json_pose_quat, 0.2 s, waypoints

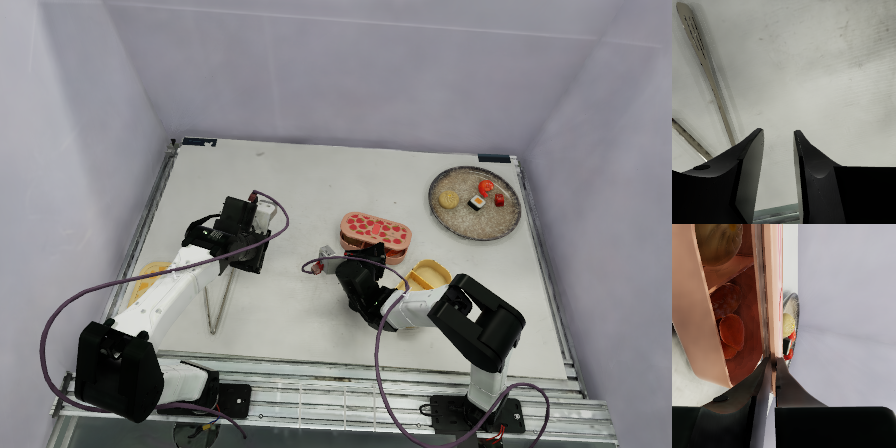R 367 -77 90, 96 -5 -29, 29 -6 96, 4. L 291 224 121, 48 -13 -87, -26 -96 0, 25. Camera -123 32 950, 54 0 -84, 5 -100 3
{"right": {"position": [0.367, -0.077, 0.090], "rotation": [0.421, 0.596, 0.539, 0.420], "gripper": 0.004}, "left": {"position": [0.291, 0.224, 0.121], "rotation": [0.036, 0.957, -0.128, 0.256], "gripper": 0.025}}

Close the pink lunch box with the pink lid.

{"right": {"position": [0.366, -0.077, 0.084], "rotation": [0.429, 0.597, 0.528, 0.425], "gripper": 0.000}, "left": {"gripper": 0.026}}
